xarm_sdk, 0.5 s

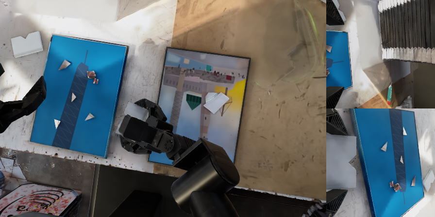R 186 5 38, 20 68 -70, 96 -29 -1, 94. L 267 216 228, 80 -14 -58, -16 -99 2, 103. Camera 188 -178 850, 5 11 -99, 14 -98 -10
right.set_servo_cartesian([185.6, 4.6, 37.8, -179.5, -45.2, 72.7])
right.set_gripper_position(776)
left.set_servo_cartesian([267.2, 216.4, 228.5, 177.9, -54.3, -7.2])
left.set_gripper_position(850)

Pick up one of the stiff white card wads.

right.set_servo_cartesian([215.5, -77.4, 65.5, -180.3, -45.2, 79.4])
right.set_gripper_position(443)
